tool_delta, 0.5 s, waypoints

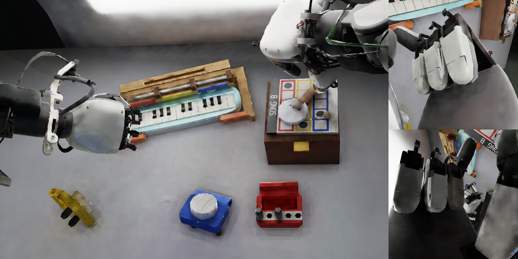R 57 585 538, -21 96 -16, 68 2 -73, 32, tips 39 103 69, 42 45 76, 22 76 5, 36 77 -8, 48 76 -26. L -309 653 553, -15 95 27, 98 18 -10, 0, tips 37 -79 60, 36 -51 62, 23 -70 6, 37 -68 -8, 51 -65 -21. Camera 719, -18 77 61, 98 22 0

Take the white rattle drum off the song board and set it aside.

R507507508497502497507t500499500i500501500 L500501501501500500500t500500500i500500500
